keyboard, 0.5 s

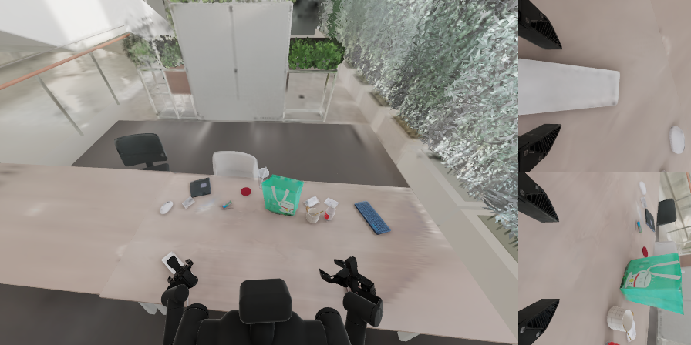R 353 1111 388, -48 58 66, 86 15 49, 108. L -504 1266 413, -53 73 43, 63 0 78, 108. Camera 1299, -1 71 70, 100 1 0

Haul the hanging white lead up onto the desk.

L> a10 f14 w8 x4
